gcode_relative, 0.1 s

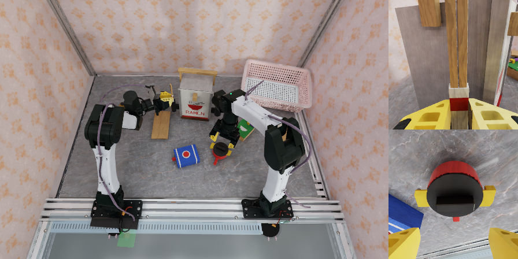R 258 -129 108, -22 10 -97, -46 -89 1, 61. L 469 105 145, 39 -92 1, -92 -39 0, 14. Camera -165 -1 939, 50 -1 -86, 0 -100 1

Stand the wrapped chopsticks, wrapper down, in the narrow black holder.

T1 G91 G1 X0.0 Y0.0 Z0.0 A0.0 B0.0 C0.0 S61.2
T2 G91 G1 X0.1 Y0.4 Z-0.8 A0.1 B0.2 C0.0 S8.7
